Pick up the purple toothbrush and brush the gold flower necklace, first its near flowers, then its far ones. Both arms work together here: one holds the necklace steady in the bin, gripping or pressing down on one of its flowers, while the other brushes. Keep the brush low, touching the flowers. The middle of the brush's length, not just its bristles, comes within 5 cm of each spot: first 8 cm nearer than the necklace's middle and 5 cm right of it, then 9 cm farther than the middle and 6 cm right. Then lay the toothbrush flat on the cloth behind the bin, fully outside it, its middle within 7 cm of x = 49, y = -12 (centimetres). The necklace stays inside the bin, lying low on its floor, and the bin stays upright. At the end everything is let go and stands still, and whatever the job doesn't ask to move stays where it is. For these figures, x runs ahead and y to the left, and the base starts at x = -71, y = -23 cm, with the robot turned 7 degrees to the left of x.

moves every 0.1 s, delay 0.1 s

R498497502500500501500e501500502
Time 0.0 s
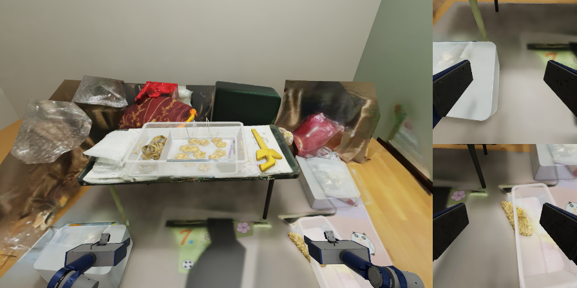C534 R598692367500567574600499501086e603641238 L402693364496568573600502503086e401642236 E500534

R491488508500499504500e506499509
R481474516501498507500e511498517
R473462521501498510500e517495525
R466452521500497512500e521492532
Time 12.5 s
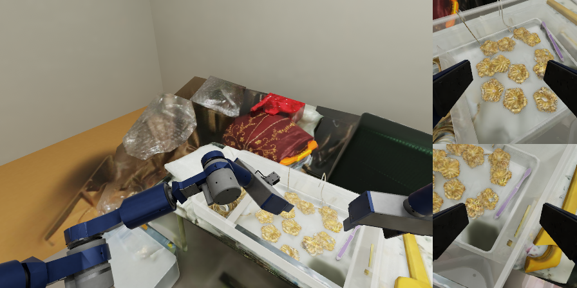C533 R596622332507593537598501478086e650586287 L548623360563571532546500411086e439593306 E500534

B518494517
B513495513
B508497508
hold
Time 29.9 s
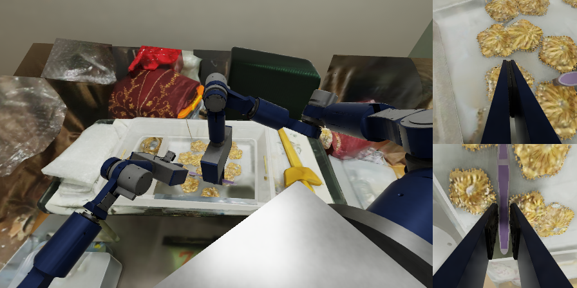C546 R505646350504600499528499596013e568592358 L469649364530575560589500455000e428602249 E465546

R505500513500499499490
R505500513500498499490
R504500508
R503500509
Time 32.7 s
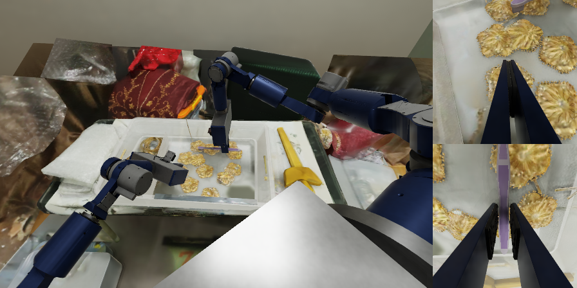C546 R510648386510599499514500599013e568582363 L469649364529575560589501455000e428602249 E465546

R500502510
R500501509
R501502512500500499490
R494502509
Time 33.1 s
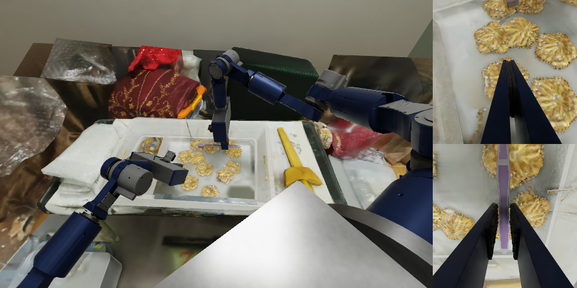C546 R510648391511599499514500599013e565580363 L469649364530575560589501455000e428602249 E465546

R488501504
R490500501
R490500501
R488501502
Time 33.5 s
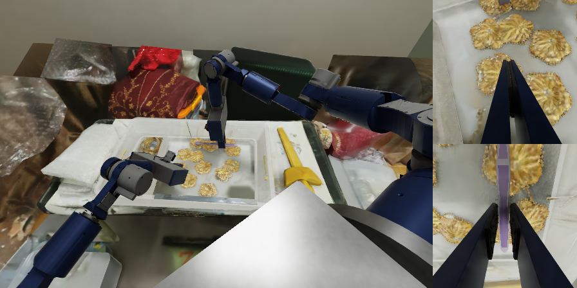C546 R506649391511599499514500599013e561579362 L469649364530575560589501455000e428602249 E465546

R490500502
R502500500
R511500498
R510501499
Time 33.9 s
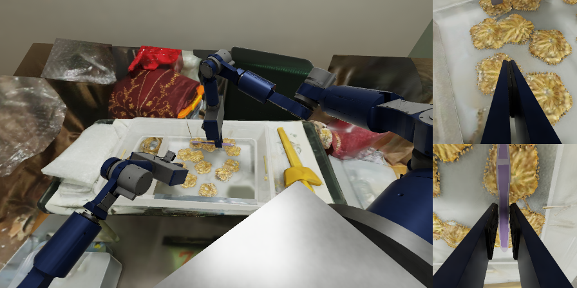C546 R506649392511599499514499599013e561579362 L469649364529575560589501455000e428602249 E465546

R510501499
R513500498
R510501498
R498501500
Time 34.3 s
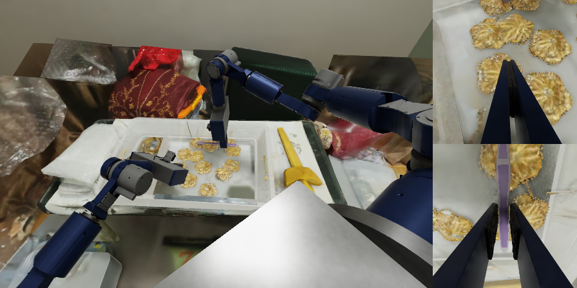C546 R510649391511599499514499599013e564580362 L469649364529575560589501455000e428602249 E465546

R489501502
R490500502
R490500502
R488500502
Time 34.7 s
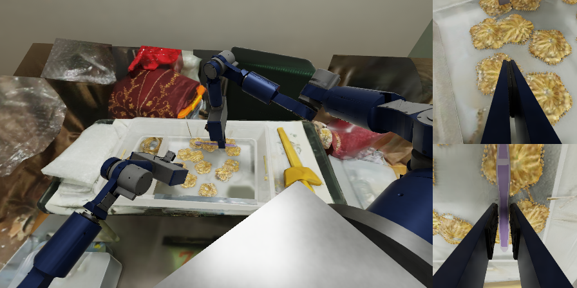C546 R505649392512599499515500599013e561580362 L469649364529575560589501455000e428602249 E465546

R490500501
R501500499
R511501497
R514501497
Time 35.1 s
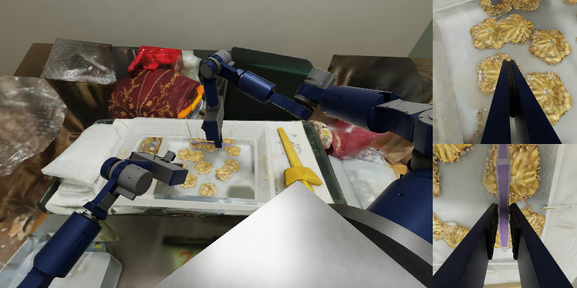C546 R506649391511599499514499599013e561580362 L469649364529575560589501455000e428602249 E465546

R514501497
R514500497
R514500496
R513501496
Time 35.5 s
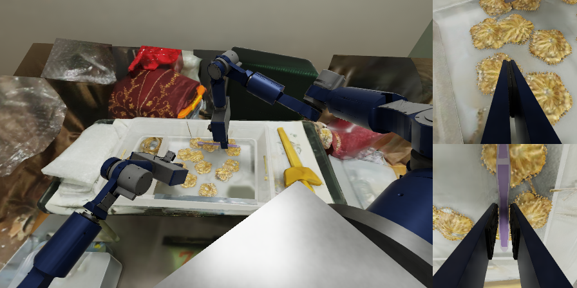C546 R511649390511599499514499599013e567581363 L469649364529575560589501455000e428602249 E465546

R513501497
R514501497
R514501496
R514500497
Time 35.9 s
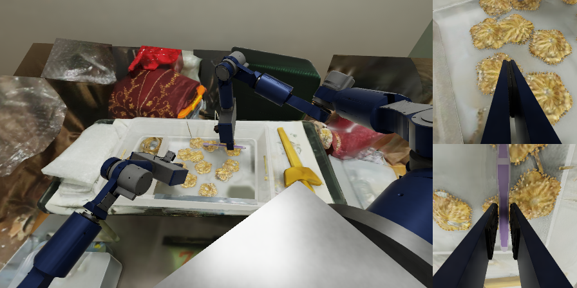C546 R517649388511599499514499599013e574582363 L469649364529575560589501455000e428602249 E465546

R514500498
R510501499
R510501499
R511501498
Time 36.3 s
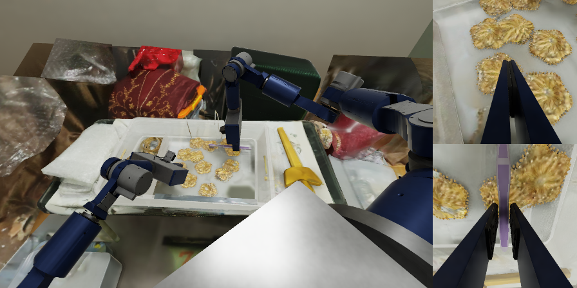C546 R522649388511599499514499599013e578582363 L469649364529575560589501455000e428602249 E465546

R510500498
R501500500
R494501501
R492501501
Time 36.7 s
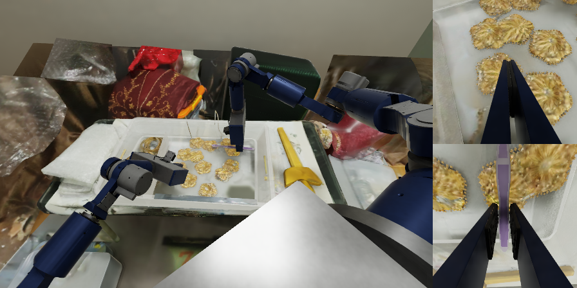C546 R523649387511599499514500599013e579582363 L469649364529575560589501455000e428602249 E465546

R492500501
R493500501
R494500501
R495501501
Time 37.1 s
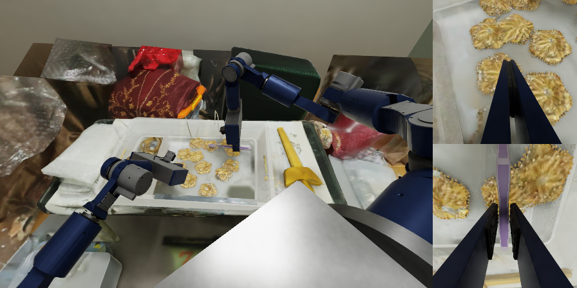C546 R520649388511599499515500599013e577582363 L469649364529575560589501455000e428602249 E465546

R495501501
R495500501
R495500501
R497500501
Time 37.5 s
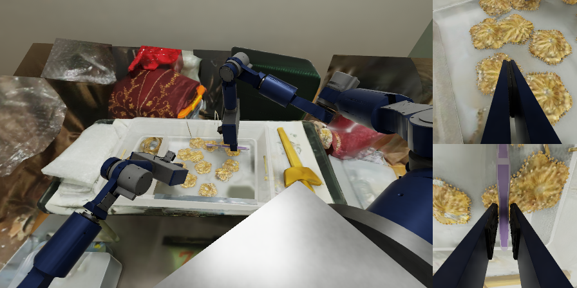C546 R518649388511599499515500599013e575582363 L469649364529575560589501455000e428602249 E465546

R499494500
R500488500
R500491500
R500496500
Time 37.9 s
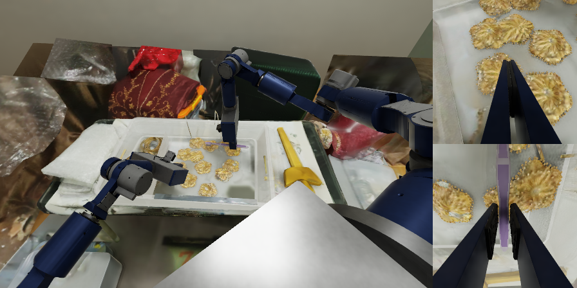C546 R518646388511599499514499599013e574581363 L469649364529575560589501455000e428602249 E465546

hold
hold
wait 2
L500502500
L500503500
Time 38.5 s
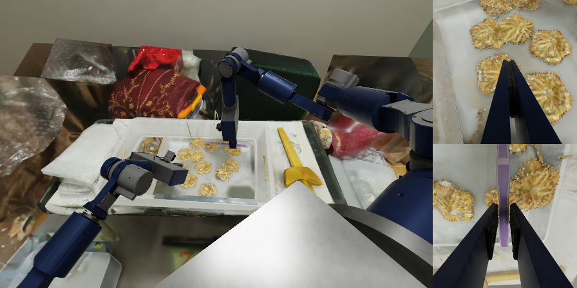C546 R518646388511599499514499599013e574581363 L469650364529575560589500455000e428602249 E465546

hold
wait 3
L500501500
L500503500
L500502500
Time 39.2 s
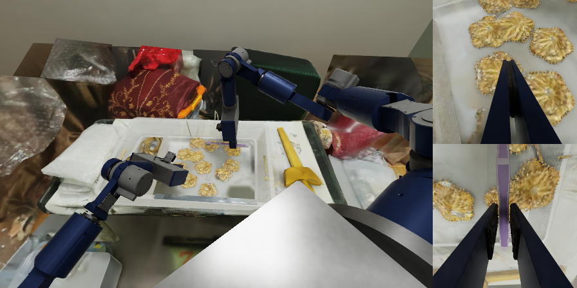C546 R518646388511599499514499599013e574581363 L469650364530574560589501455000e428602249 E465546

hold
hold
hold
R498498495500498499490 L499501499
R496495490500497499490
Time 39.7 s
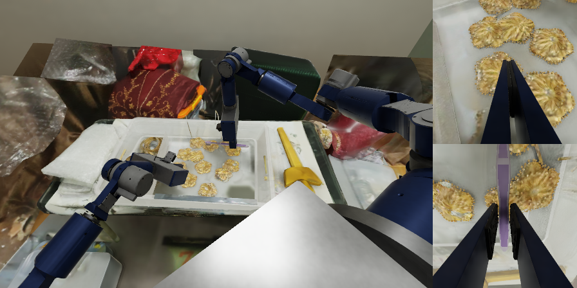C546 R517646388512599499513499599013e574581363 L469650364530574560589501455000e428602249 E465546

R496493489500497499490
R496493490500497499490
R495496489500496499490 L500501500
R495498487500496499490
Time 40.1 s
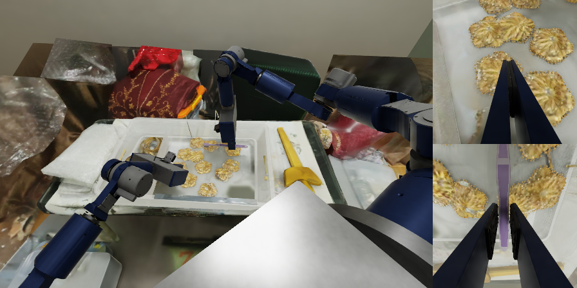C546 R515643382513599500508499600013e572580363 L469650364530574560589501455000e428602249 E465546

R496499487500497499490 L500501499
R496499487500497499490
R495499487500497499490
R495499487500496499490
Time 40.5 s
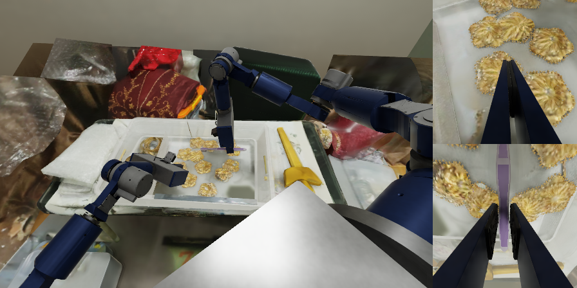C546 R513642377515599501503499600013e570581363 L469650364530574560589501455000e428602249 E465546

R496499490500497499490
R496500490500498499490
R495500488500497499490
R495501487500496499490
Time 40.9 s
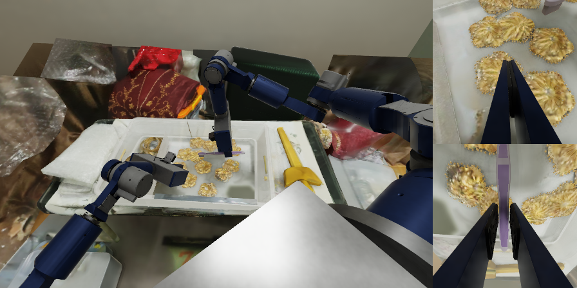C546 R511642372516599502499499600013e567582362 L469650364530574560589501455000e428602249 E465546

R496501487500496499490
R496500487500497499490
R495500487500497499490
R496500489500497499490
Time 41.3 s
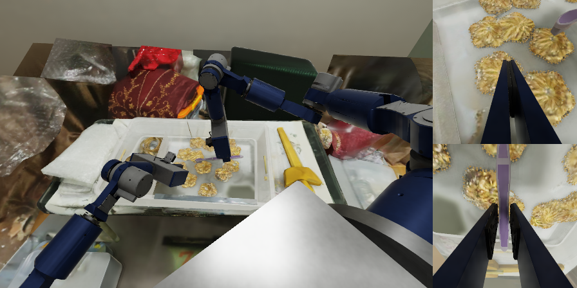C546 R510642366517598502494499600013e565583362 L469650364530574560589501455000e428602249 E465546

R496504490500497499490
R496507489500497499490
R496507488500497499490
R496507489500496499490
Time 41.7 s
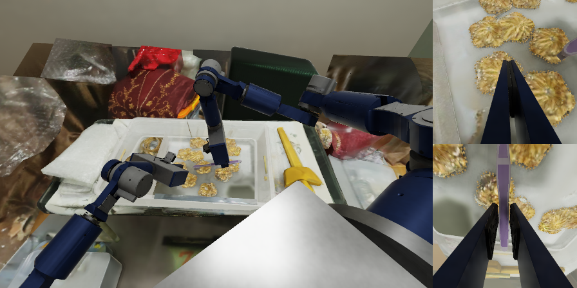C546 R508644361519598503489499599013e562584361 L469650364530574560589501455000e428602249 E465546

R496508489500496499490
R498505493
R499505496500498499490
R499508497
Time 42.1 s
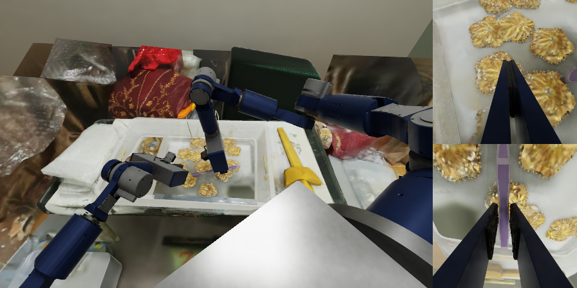C546 R507646358520598504486499599013e560586360 L469650364530574560589501455000e428602249 E465546

R493505497
R488502498
R489501499
R490500498
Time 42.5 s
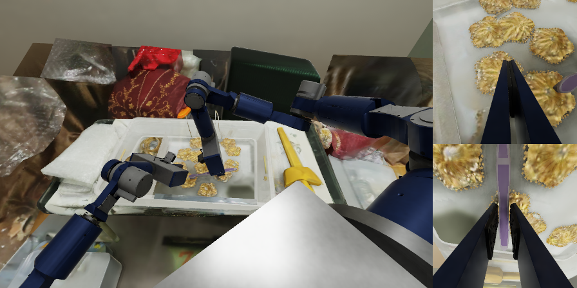C546 R503648357520598504485499599013e557586358 L469650364529574560589501455000e428602249 E465546

R487500498
R490500499
R502501500
R511501502
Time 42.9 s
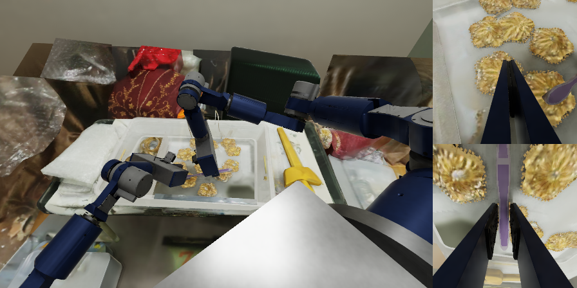C546 R501648357520598504485499599013e555586358 L469650364529574560589501455000e428602249 E465546

R510501502
R510500501
R512500501
R510501502
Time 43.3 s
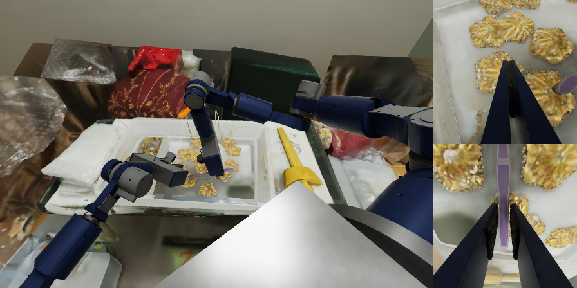C546 R506648358520598504485499599013e558587359 L469650364530574560589501455000e428602249 E465546

R498501500
R489501498
R490500498
R490500499
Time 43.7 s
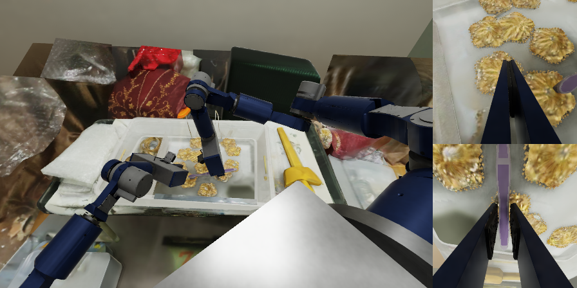C546 R503648357520598504485499599013e556587358 L469650364529574560589501455000e428602249 E465546

R487501498
R490500498
R501498497500497500490
R509497495500495500490
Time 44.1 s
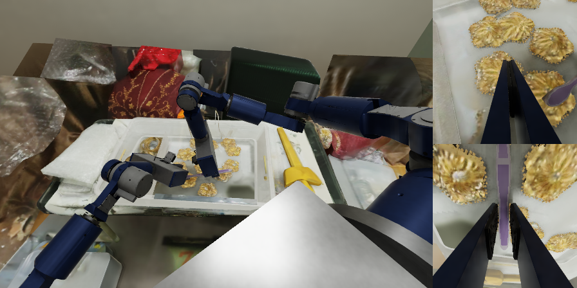C546 R501648356520598505483499598013e555586358 L469650364529574560589501455000e428602249 E465546

R512497494500495500490
R507499496500497500490
R507500496500497500490
R511500494500495500490
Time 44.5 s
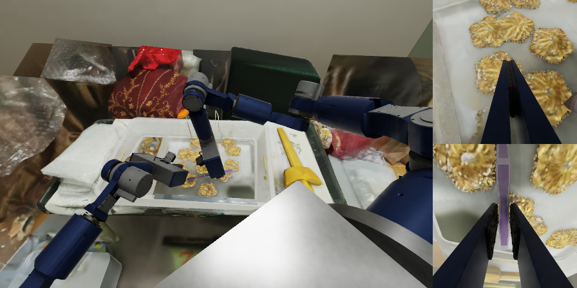C546 R504647354519598506478499597013e558587359 L469650364530574560589501455000e428602249 E465546

R512501493500494500490
R511501494500495500490
R512502494500495500490
R512504494500495500490
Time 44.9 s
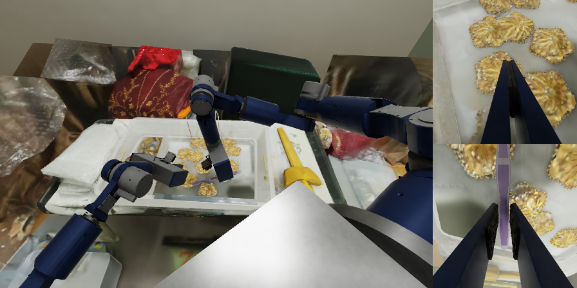C546 R510647351519598508469499595013e563587359 L469650364530574560589501455000e428602249 E465546

R512505494500495500490
R507503496500497500490
R507501501
R511500504
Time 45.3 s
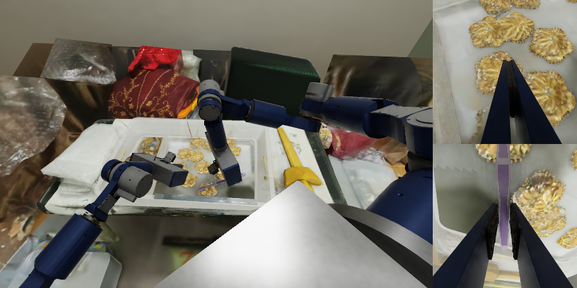C546 R514648350519598508465499594013e567588360 L469650364530574560589501455000e428602249 E465546

R510500503
R509501503
R510501504
R510501504
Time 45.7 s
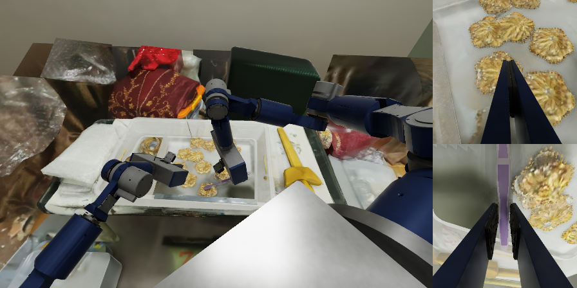C546 R519649352519598508465499594013e570588360 L469650364530574560589501455000e428602249 E465546

R501500500
R493500497
R491501497
R493501498
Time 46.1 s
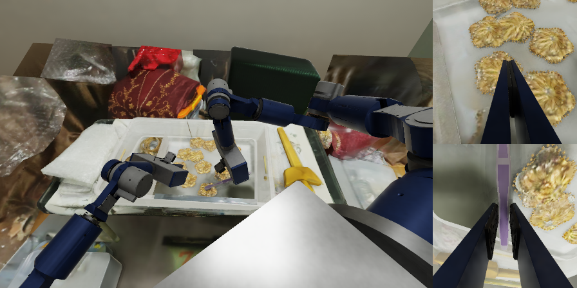C546 R517649351518598508465499594013e570588360 L469650364530574560589501455000e428602249 E465546

R494500498
R494500498
R495500498
R495500498
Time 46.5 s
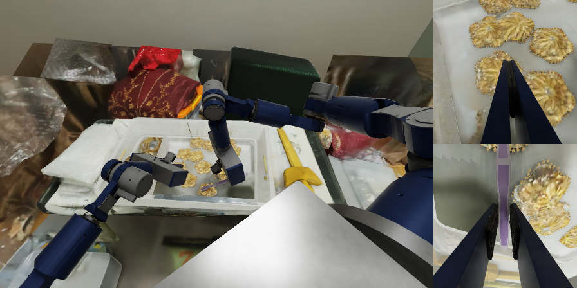C546 R514649350518598508465499594013e567588360 L469650364530574560589501455000e428602249 E465546

R496501499
R496501499
R497500499
R499498499
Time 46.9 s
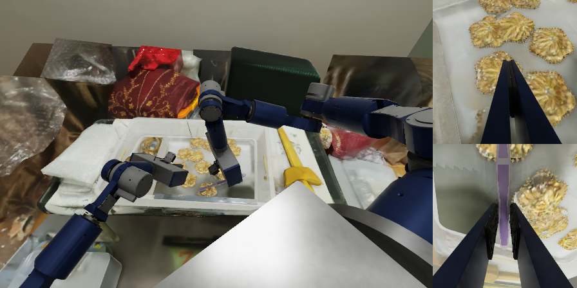C546 R513649350518598508465499594013e566588360 L469650364530574560589501455000e428602249 E465546

R500496500
R500496500
R499496500
R500496500
